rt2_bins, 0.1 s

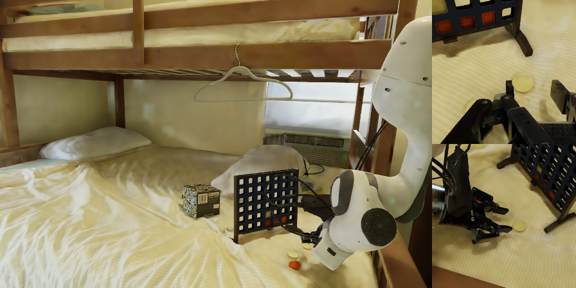R 514 -161 131, 60 -55 -58, -65 -76 5, 48. Camera 189 596 572, 71 -68 -19, -69 -72 4

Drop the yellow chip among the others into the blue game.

0 128 128 127 128 128 129 118
